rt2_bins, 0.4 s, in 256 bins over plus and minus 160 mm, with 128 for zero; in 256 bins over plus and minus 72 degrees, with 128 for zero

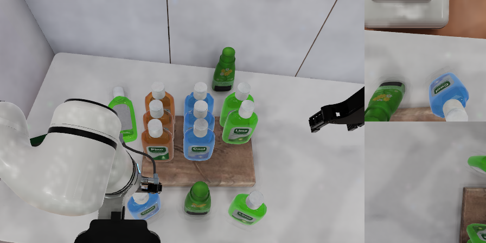R 349 -192 315, 17 1 -99, -9 100 -1, 56. L 257 147 211, 18 0 -98, 1 100 1, 56. Camera 102 55 764, 48 2 -88, 4 -100 0

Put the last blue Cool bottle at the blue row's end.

0 128 128 128 128 128 128 24 128 128 107 128 129 128 67
